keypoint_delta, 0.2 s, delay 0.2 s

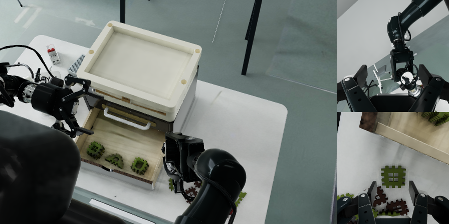R 30 1074 346, 0 100 -1, -5 1 100, 61. L -171 660 374, 93 -1 -36, -29 57 -77, 88. Camera 1115, 0 86 50, 100 0 0

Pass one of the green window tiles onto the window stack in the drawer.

R500502500500500501500499501 L500500500500500500500500500
